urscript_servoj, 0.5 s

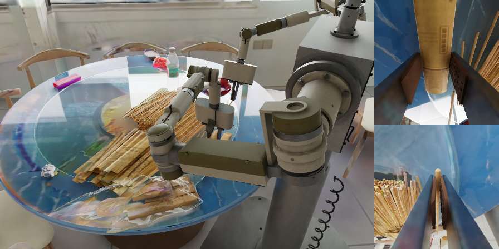R joints -19 24 -96 100 64 110, 413 -363 125, -2 36 -93, -100 -7 0, 4. L joints 17 90 -79 106 -79 7, 359 -40 130, 2 -14 -99, 100 5 1, 33. Camera -47 888 938, 40 -70 -60, -87 -50 0
servoj([-0.3402, 0.4150, -1.6722, 1.7531, 1.1257, 1.9153]) # right
rq_move(243) # right
servoj([0.2897, 1.5736, -1.3868, 1.8521, -1.3781, 0.1308]) # left
rq_move(154) # left

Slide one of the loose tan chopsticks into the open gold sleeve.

servoj([-0.3233, 0.3757, -1.7255, 1.7520, 1.1347, 1.9457]) # right
rq_move(255) # right
servoj([0.2728, 1.5624, -1.3856, 1.8256, -1.3753, 0.1484]) # left
rq_move(168) # left
